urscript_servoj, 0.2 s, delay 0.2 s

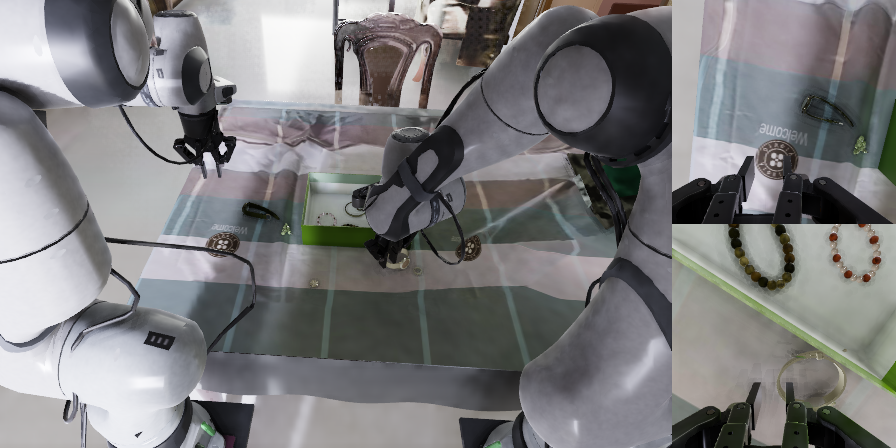R joints 17 16 10 -142 -6 157 -1, 421 -80 34, 0 0 -100, 54 -84 0, 25. L joints -4 6 9 -127 -1 133 -6, 538 345 179, 0 0 -100, 16 -99 0, 30. Camera -214 24 800, 70 2 -72, 6 -100 2
servoj([0.3019, 0.2799, 0.1705, -2.4707, -0.1019, 2.7410, -0.0238]) # right
rq_move(183) # right
servoj([-0.0739, 0.1098, 0.1492, -2.2129, -0.0120, 2.3126, -0.0996]) # left
rq_move(169) # left

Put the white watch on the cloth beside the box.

servoj([0.3084, 0.3252, 0.1550, -2.4425, -0.1249, 2.7562, -0.0093]) # right
rq_move(182) # right
rq_move(168) # left
